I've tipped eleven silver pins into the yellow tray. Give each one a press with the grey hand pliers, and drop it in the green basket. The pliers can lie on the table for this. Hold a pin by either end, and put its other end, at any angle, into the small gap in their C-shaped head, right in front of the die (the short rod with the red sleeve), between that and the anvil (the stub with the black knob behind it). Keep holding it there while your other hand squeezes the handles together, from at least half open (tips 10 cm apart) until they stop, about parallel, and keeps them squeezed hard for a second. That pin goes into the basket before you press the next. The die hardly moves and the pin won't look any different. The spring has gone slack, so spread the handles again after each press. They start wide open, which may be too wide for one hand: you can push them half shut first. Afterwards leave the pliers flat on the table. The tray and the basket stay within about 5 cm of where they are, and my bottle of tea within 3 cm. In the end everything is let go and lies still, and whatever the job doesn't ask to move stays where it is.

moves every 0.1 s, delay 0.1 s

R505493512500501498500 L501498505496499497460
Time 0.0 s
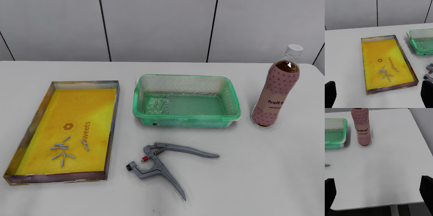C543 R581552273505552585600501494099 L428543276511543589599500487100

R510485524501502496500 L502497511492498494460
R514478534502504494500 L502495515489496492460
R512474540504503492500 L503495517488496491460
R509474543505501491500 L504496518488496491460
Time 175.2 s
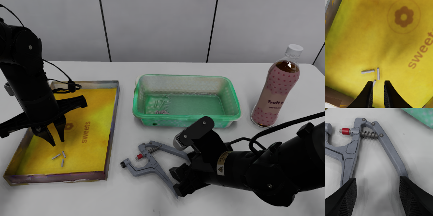C543 R511606316454573551574500567049 L442599326500600499583500555011

R497498501
R497498501
R497498501
R497498502
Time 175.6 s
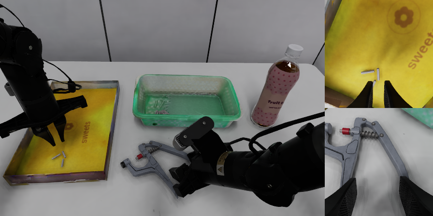C543 R511606316454573551574500567049 L442599327500600499583500555011

R498498501
R499499501
hold
hold
R496500502500497501540 L497509505499499500500
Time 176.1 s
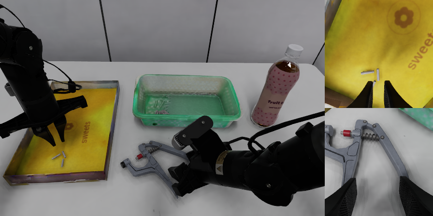C543 R511606316453572551574500567049 L442599327500600499583500556011

R493500504500494501540 L493518510499497500500
R491500506500493501535 L493522511
R492503506499492499516 L495520512
R493505505498493499506 L498514509
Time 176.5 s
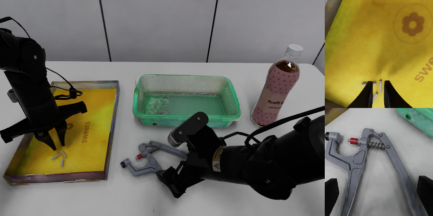C543 R507604318448570549569500573097 L440606328500600497582502558011

R493507505498493498500 L500510506
R497510503498495498500 L501506504
R501513501498497498500 L500505502
R503515500 L500503501
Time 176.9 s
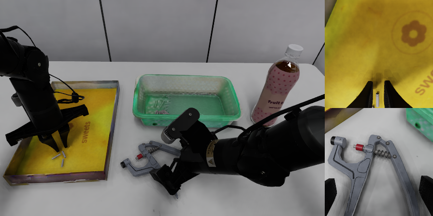C543 R504605319446571544563500577098 L440609330500600498581501558011

R503514501
R502512501 L502500498
R502511502 L505499496
R502508502 L506499494
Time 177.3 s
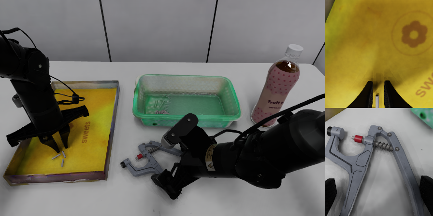C543 R505609319446573543563501578098 L440610329500600498581501558011

R502506502 L507498494
R502504502 L508497493
R503504502 L508497492
R503504501 L506497494
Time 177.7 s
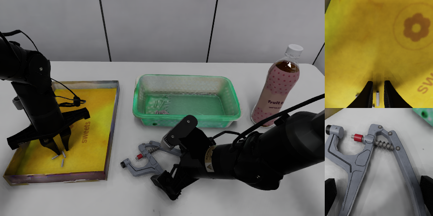C543 R505610319446572543563500578098 L441610328500600498581501558011

R502504501 L504497497
R502503501 L503499498
R502502500 L503501498
R502501500 L503501499
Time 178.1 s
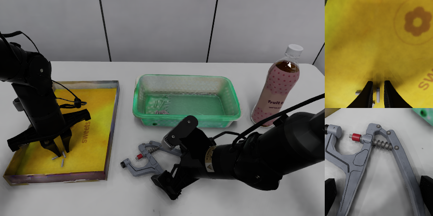C543 R505610319446572543563501577098 L442610327500600498581501558011

L503501499
L503501499
L503501499
L503501499
L503501499
L503501499
L503501499
L503501499500500500489
L503501499500500500489
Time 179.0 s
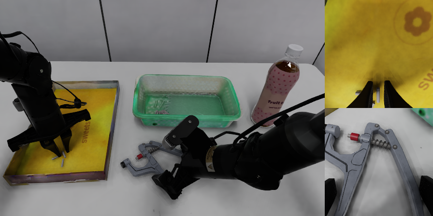C543 R505610319446572543563501577098 L442610327500600498581501558002

L503501499
L502501499
L502501499
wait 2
L501494499
L501488499
L504480499499504500498
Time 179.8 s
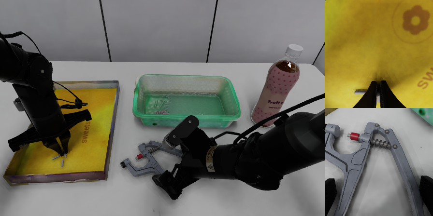C543 R505610319446572543564501577098 L443610327499600499582501558003

L507472500500508500498
L510466501500511500498
L511465501500513499498
L506474501500509500498
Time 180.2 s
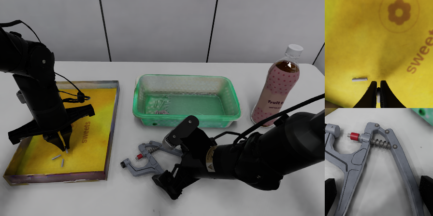C543 R505610319446572543564501577098 L446603327499600499587501550003

L502483500500505500498
L500489500
L499491500
L498491501
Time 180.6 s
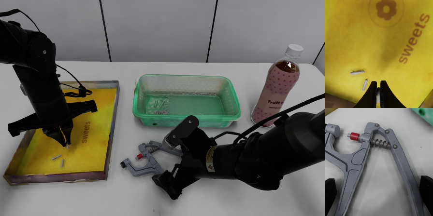C543 R505610319446572543564501577098 L447601327499600499589501546003

L498491501
L499493501
L499496501
L499498501
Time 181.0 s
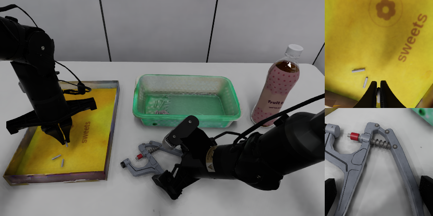C543 R505610319446572543563501577098 L447599327499600499589501546003

hold
hold
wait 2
L511500501
L523499503
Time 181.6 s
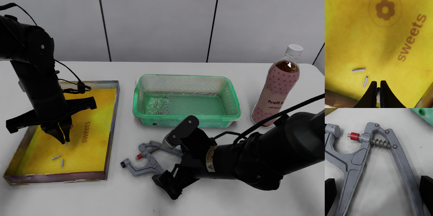C543 R505610319446572543563501577098 L447598327499600499589501545003

L536500504
L543502503
L534504501
L534505501
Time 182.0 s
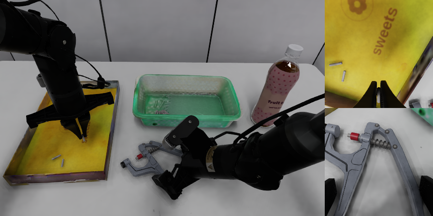C543 R505610319446572543563501577098 L459597329500600501589499545003

L536505501
L540504502
L541509500
L538513498
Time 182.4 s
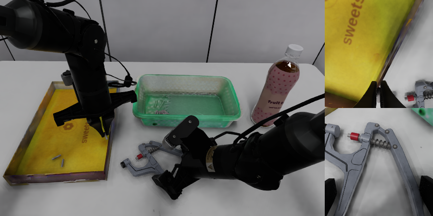C543 R505610319446572543563501577098 L471597331501600500589499545003

L532515497
L521519494
L512521493
L507521493
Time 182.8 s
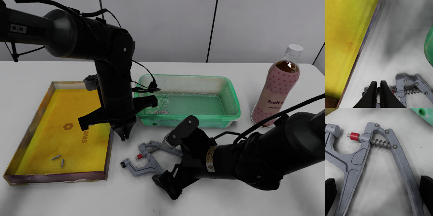C543 R505610319446572543563501577098 L479601330500600499589501545003

L505521493499500501498
L504518495
L504516495
L504514495
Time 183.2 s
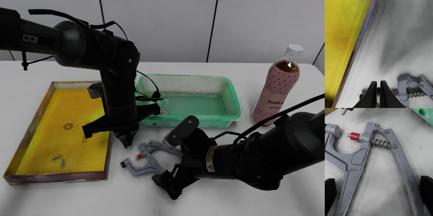C543 R505610319446572543563501577098 L480604328499600498589502545003

L504515494
L504515494
L504515494
L503512495
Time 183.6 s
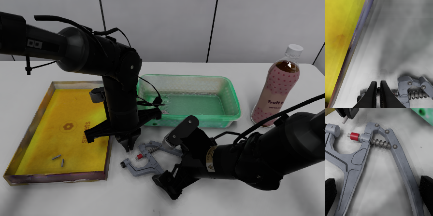C543 R505610319446572543563501577098 L481607327499600498589501545003

L502510496
L501509497
L501508498
L501508498
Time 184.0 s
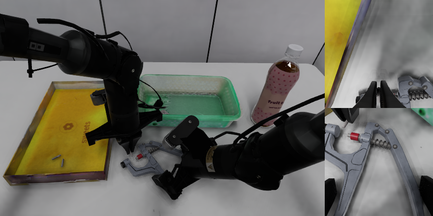C543 R505610319446572543563501577098 L482607327500600498589501545003

L501508498
L501506498
L500504499
hold
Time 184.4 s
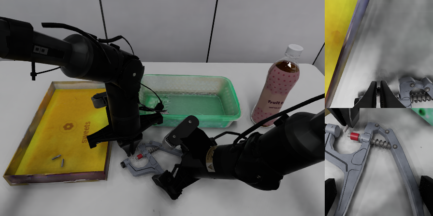C543 R505610319446572543563501577098 L482609326499600498589502545003

hold
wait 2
R500500499500502500500
R500500498500504500500
R499500497500506500489
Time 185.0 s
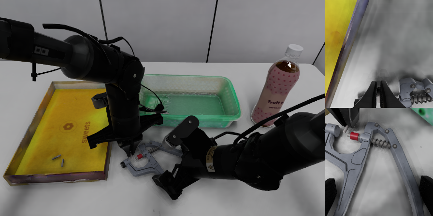C543 R506611319447572544565501576098 L482609326499600498589502545003

R497500495500507501489
R495499494501507501485
R495498494501508501490
R495498495501508500486
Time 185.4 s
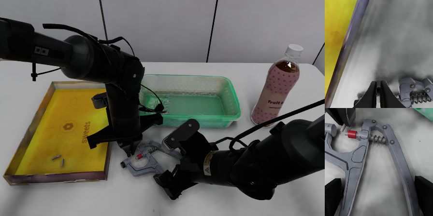C543 R505611318451573548571501571080 L482609326499600498589502545003

R496498495501508500490
R495497495501507501487
R495497496501507501491
R496497497501505501488
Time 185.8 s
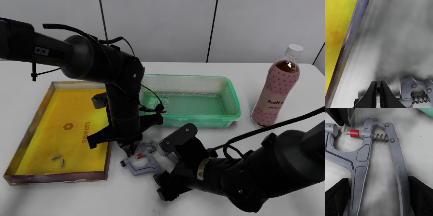C543 R504611316455573552576500565063 L482609326499600498589502545003

R498497499501503501491
R498498500501502501495
R498497501
R498497500
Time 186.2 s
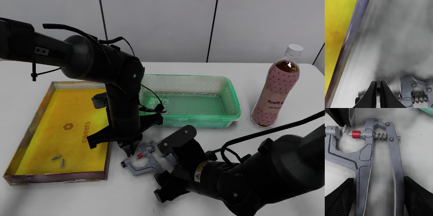C543 R504611316456572554578501563055 L482609326499600498589502545003

R498498500
R499498500500500500460
R499499500500499500460
R499499500500499500460
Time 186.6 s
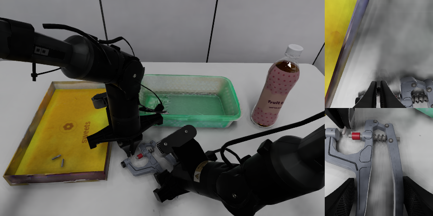C543 R504611316457572554578500562054 L482609326499600498589502545003

R499499500500499500460
R500499500500500500460
hold
hold
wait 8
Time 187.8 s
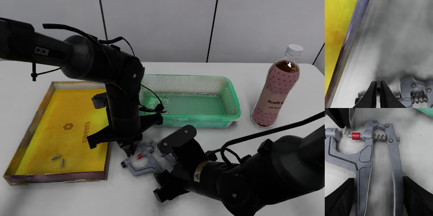C543 R504611316457572554578500562054 L482609326499600498589502545003

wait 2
R499500500500500500515
R499500500500500500515
R500500500500500500513
hold
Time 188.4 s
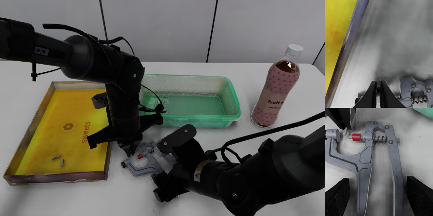C543 R504610316456572554578500563067 L482609326499600498589502545003

hold
hold
R500495500 L502486503502503499498
R500488500 L503473506504505498498
R500486499 L506461511507509497498
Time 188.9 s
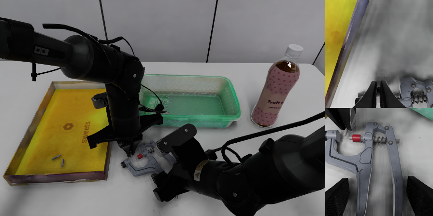C543 R504609316456572554578500562067 L482608327499600499590501544003

R501487498 L508452514509512496498
R501490498 L508452514509514497498
R501494497499502500500 L512463522509514497499
R502497496499504499500 L517473531509514497498
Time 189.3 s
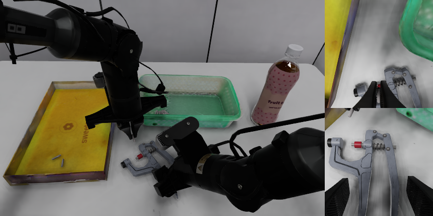C543 R504605316457571555579500562067 L485595332504600508594494532003

R504499495499505499500 L520479537509513497498
R503500496499504499500 L513488526506509499498
R503501497499503500460 L511494527505509499498
R502502497500502500460 L512497531506510499498
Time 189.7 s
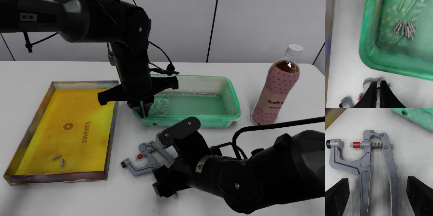C543 R505604315460572557582501557054 L491591341509598516597488520003

R502502497500502500460 L516497539507512498498
R503502498500502500472 L511497530506509498498
R504503499500502499485 L512502530506509498498
R504503498 L514507532507510497498
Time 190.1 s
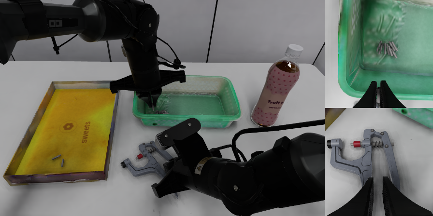C543 R505604314460572557583501556004 L495592352512597521599487508003

R504503498500502499500 L517510536509512496498
R504504498500503499500 L515519531507509496498
R505504498501503499500 L513527525505505497498
R505504498 L508521517503502497498
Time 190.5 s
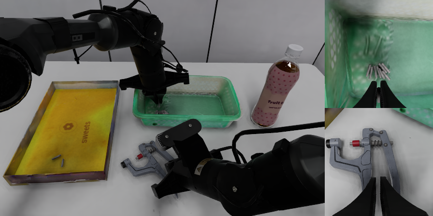C543 R505604314462572558584502554004 L500600360515596525599485496003

R505510499 L505510511502501497514
R503516499 L503498508502500497510
R503520499 L502480506503500497505
R502520498 L500469504503500497500
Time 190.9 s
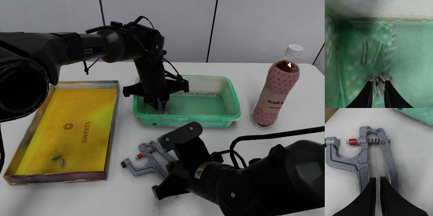C543 R505607314463571559585501553004 L500604361516596525599485496012

R502513498 L491460498501505499500
R502508498 L483454492500510501500
R505504499500497499500 L473464485498514503500
R507504501500494499500 L465478480497514504500
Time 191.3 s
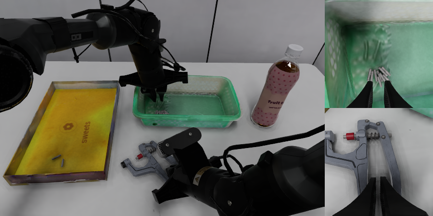C543 R505609314462571559585501553004 L496593360516596524598486487012

R508504501499494499500 L469490481497512503500
R509503503499493499500 L470494480497512503500
R509502502499493499500 L469493481498513502500
R509503501499493499500 L474491485500511501500
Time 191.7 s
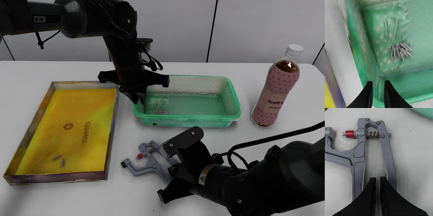C543 R507609315458571556580500560004 L485593352513598516596491473012

R509504501499493499525 L473491485500511501500
R510504501499492499525 L470491484500512501500
R510504501499494499514 L474492486500511501500
R507503500499496499515 L473492485500512501500
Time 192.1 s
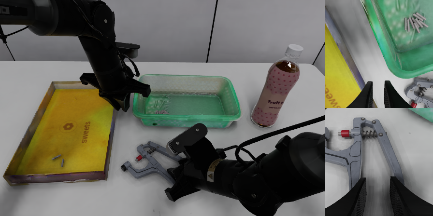C543 R509610316454571553575500566028 L474592345511599511592494461012

R505502499499498499514 L470492484500512501500
R505502499499500500508 L475492486500511501500
R504502498499500500516 L473493485500511501500
R504502498499500499515 L470493483500512502500
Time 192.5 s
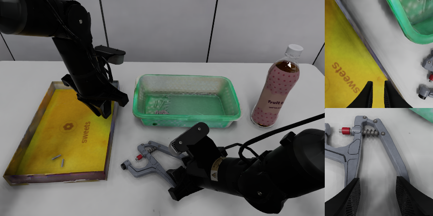C543 R509610316453571552574500567048 L465592339509599507586496450012

R503502498499500499508 L474494485500511502500
R503502499 L472494484500512502500
R502502499 L468494482499513502500
R502502499 L472494484500511502500
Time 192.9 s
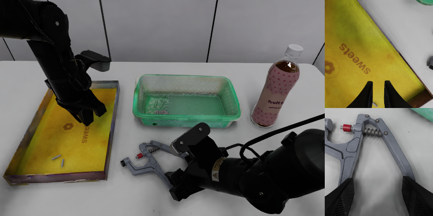C543 R510610316453571552574500567056 L455591333507600504579497439012

R501501499499500500493 L470496484499512503500
R501501500499500500493 L471498484499512504500
R501500500500500500495 L474499485499512503500
R500497500 L479505489499511503500
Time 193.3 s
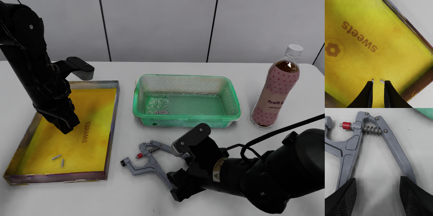C543 R510610316453572551574501567050 L446592327504600501570498429012

R500494500 L485509492499510503500
R499493500 L489510496500509503500
R500494500 L492509499500508502500
R500496500 L494506500501505501500
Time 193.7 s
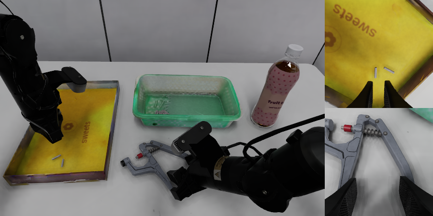C543 R510609316453572551574501567049 L443595324501600498563498422012

R499496500 L496507501501503500500
R499496501 L498508501
R499495501 L498508502500501500500
R499494501 L499509502
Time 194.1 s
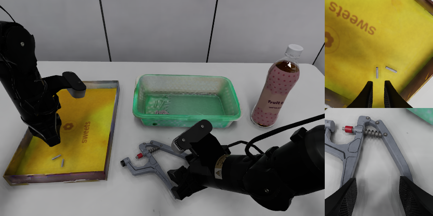C543 R510608316453572551574500568049 L442597324500600499561499421012

R499493501 L498509502500501500500
R498494502 L498507502
R498496502 L499504502
R498498502 L499501502
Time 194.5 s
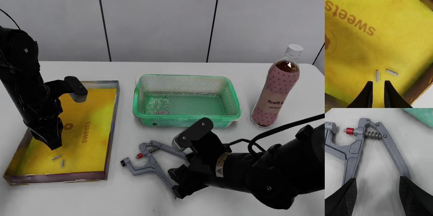C543 R511606315453572551574500568049 L442599324500600498560498420012

R498498502 L499500502
R498497502 L499500502
R498497502 L499500501
R498498502 L499500501
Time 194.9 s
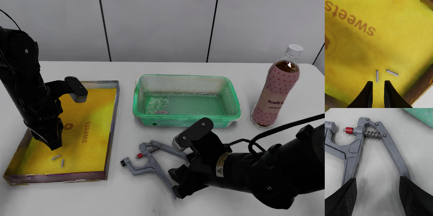C543 R511606315453572551574500567049 L442599324500600498560499420012

R498498502
R498499501
hold
hold
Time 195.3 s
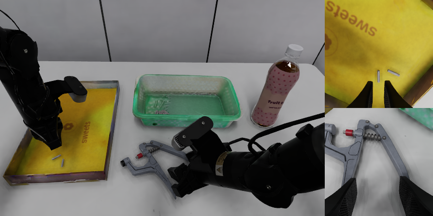C543 R510606316453572551574500567049 L442599324500600499560499420012

hold
R496500503500498500540 L499509500
R493500505500497500540 L499518501
R491501505499495500536 L499523501500499501500
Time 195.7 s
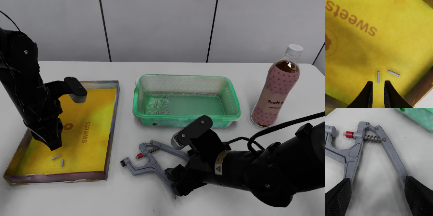C543 R509605317452571552573500568082 L441602324500600499560499420012

R492504504498494499517 L499522501
R496506502498496499506 L500514501
R496506502498496498500 L500509501
R495506503499496498500 L501508501
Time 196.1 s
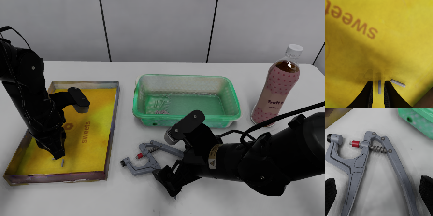C543 R506605318449571549569500572098 L441607324499600498560499420012

R497509502499497499500 L500508500
R500512500 L500507500
R502513499 L500505500
R501512500 L501505500
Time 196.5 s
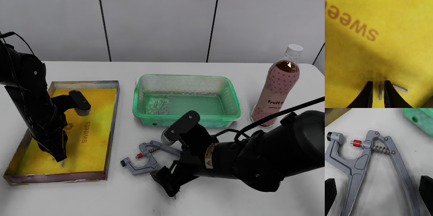C543 R505607319449572547568500574098 L441609325499600499560499420012

R501511500 L500503500
R501512500 L500502499
R502509499
R502506499
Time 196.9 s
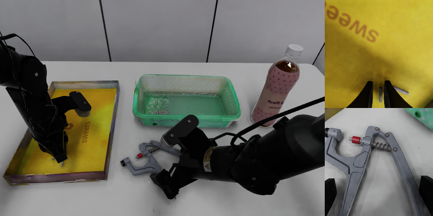C543 R505609319448572547567501574098 L441610325499600499560499420012

R502504499
R503505499
R503505499
R503505499
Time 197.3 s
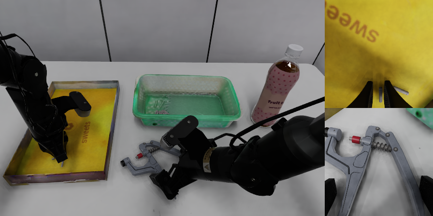C543 R505609319448571547567501574098 L441610325499600499560499420012

R503504499
R502503498
R502502498
hold
